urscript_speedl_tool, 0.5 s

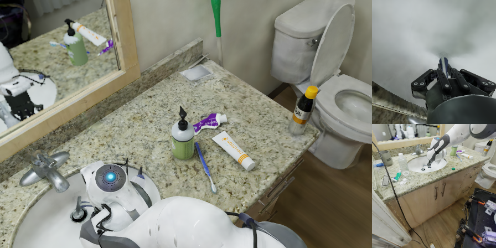R -266 990 470, -30 92 24, -23 18 -96, 24. Camera 879, 1 78 63, 100 -1 0

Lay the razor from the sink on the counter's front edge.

speedl(in_tool([0.058, -0.022, -0.166, -0.01, 0.01, 0.00]), a=5)
rq_move(254)
